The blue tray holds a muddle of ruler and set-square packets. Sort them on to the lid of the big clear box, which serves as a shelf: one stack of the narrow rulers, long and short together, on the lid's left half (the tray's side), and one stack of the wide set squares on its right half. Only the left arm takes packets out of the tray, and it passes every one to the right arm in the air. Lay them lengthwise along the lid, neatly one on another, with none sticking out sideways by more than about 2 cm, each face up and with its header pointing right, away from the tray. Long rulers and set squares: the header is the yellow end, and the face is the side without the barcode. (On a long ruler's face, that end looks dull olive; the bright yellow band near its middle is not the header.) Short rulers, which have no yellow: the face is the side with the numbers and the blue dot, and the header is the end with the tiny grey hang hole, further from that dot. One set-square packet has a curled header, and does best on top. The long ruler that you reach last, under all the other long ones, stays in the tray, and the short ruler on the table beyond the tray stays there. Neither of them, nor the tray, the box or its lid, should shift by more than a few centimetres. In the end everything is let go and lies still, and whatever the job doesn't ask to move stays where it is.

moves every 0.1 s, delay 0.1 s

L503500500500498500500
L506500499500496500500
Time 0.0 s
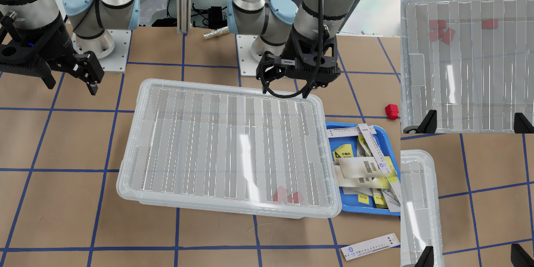C561 R440616336500600498401501513088 L558620342502600496401503512088

L524500498500486501500
L540500497500476501500
L564500495500462502500
L583500494500451503500
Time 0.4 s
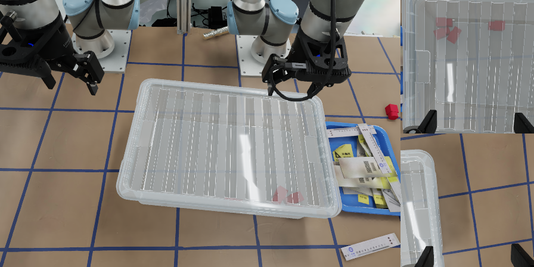C561 R440616336500600498401501513088 L566620341502600496400502494088

L598505493501442503500
L607510493501437503500
L611527493501434503500
L613544492501433503500
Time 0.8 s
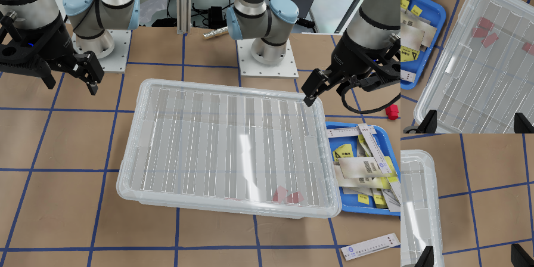C561 R440616336500600498401501513088 L591623339501600497416500446088

L614559492501432502500
L615568492501432502500
L612573493501434502500
L609575493501436501500
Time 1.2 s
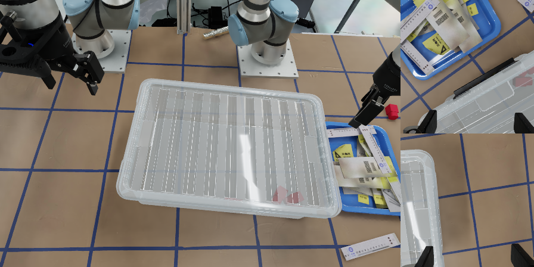C561 R440616336500600498401501513088 L618638337501600499458499409088

L591565495501446501500
L574555496501456501500
L550538498501470501500
L531524499501481501500
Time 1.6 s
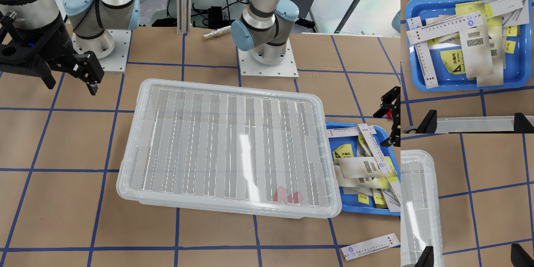C561 R440616336500600498401501513088 L636651336500600500493500400088

L517513499501490500500
L508507499500495500500
L504503499
L503501500
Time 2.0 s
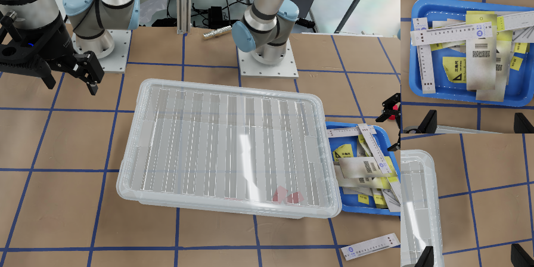C561 R440616336500600498401501513088 L640654336500600500502500400088

hold
hold
hold
hold
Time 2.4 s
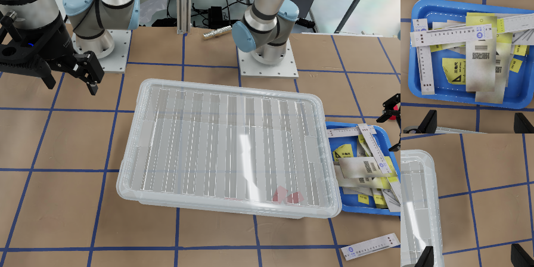C561 R440616336500600498401501513088 L641654336500600500503500400088

hold
L503502502500505500500
L508505503500509500500
L523519510500526500463
L536531515501541500463
L548546521501557499463
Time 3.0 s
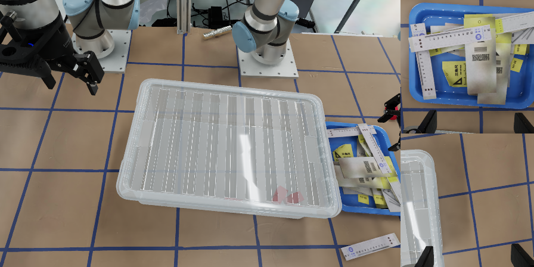C561 R440616336500600498401501513088 L645658338500600500484500401082

L556555525501568499490
L559561527501575499475
L561564527502578499489
L551566523502578500500
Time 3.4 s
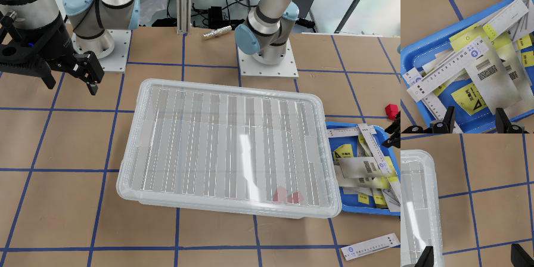C561 R440616336500600498401501513088 L657669343501600500439501421051

L542568519502578500500
L529562513502564500500
L518554509501551500500
L509539505501533500500
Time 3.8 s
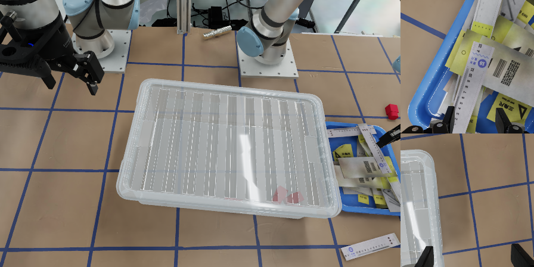C561 R440616336500600498401501513088 L666684347502600501405502469051

L504525503501519500500
L502514501501510500500
L501507501500504500500
L501504500
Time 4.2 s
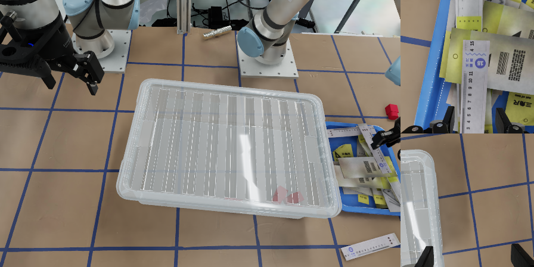C561 R440616336500600498401501513088 L667690348502600501401502484051

L500502500
hold
hold
hold
